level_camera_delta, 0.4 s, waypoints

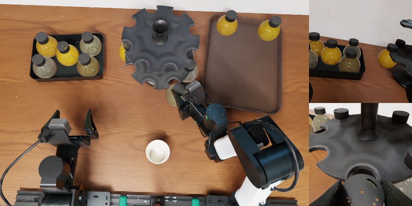R 96 798 326, -53 20 82, 84 0 54, 41. L -220 712 213, 3 8 100, 99 -16 -1, 93. Camera 905, 2 94 33, 100 -2 0

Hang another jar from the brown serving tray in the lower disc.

R500496500502500501494 L500500500500500500500
